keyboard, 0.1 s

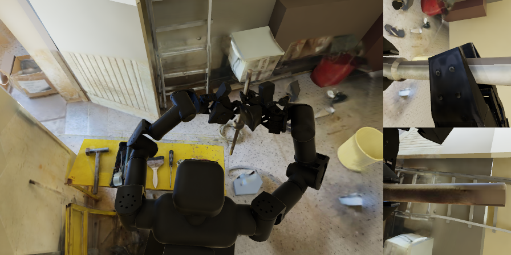R 241 703 615, -34 30 89, 92 -8 38, 21. L 255 808 616, 93 32 18, 18 1 -98, 20. Camera 1332, 1 85 53, 100 -1 0

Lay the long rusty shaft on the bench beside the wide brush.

R> a2 r14 x21 L> a2 r14 x20
